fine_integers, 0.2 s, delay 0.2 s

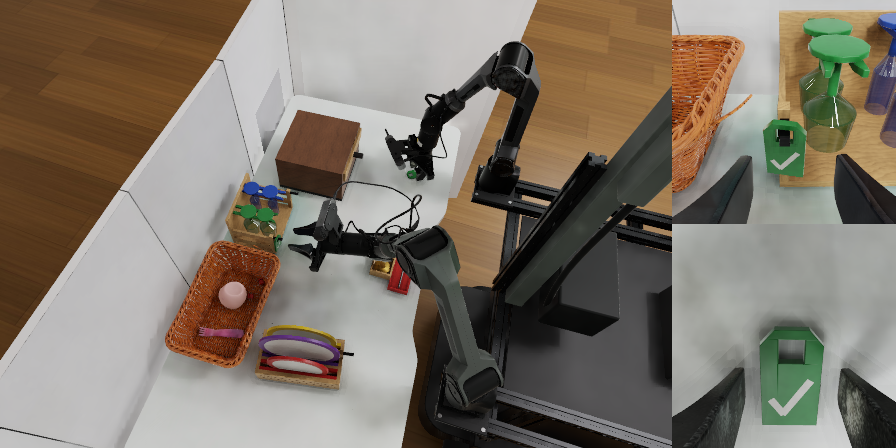R 217 -322 12, -1 0 -100, 53 -85 0, 47. L 471 54 93, 96 5 -27, 5 -100 -1, 44. Camera 206 568 1107, 15 -50 -85, -96 -29 0
21709,-32201,1240,-30161,-8715,96,4723,47104,5438,9309,-24737,-610,-18735,4362

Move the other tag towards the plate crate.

21709,-32201,1240,-30161,-8715,96,4770,46750,5687,9939,-24697,-940,-18868,4378
